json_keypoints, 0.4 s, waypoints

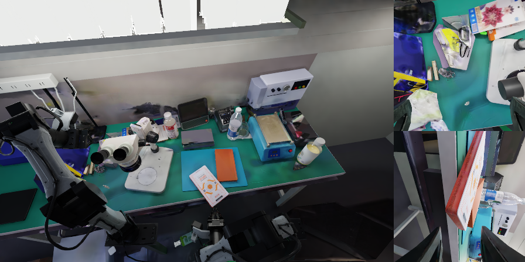R 69 -46 31, 94 -4 -33, 33 6 94, 41. L 273 482 315, 49 2 -87, 1 -100 -2, 98. Camera -129 21 862, 62 0 -78, -3 -100 -2
{"right": {"points": [-44.5, -41.1, 70.9, 58.7, -47.4, 2.9, 78.8, -44.0, 60.1]}, "left": {"points": [214.8, 478.9, 420.2, 274.0, 422.5, 314.4, 272.5, 540.7, 316.6]}}

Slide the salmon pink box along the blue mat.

{"right": {"points": [-43.7, -52.0, 32.4, 69.8, -46.5, -16.8, 79.0, -39.1, 43.2]}}
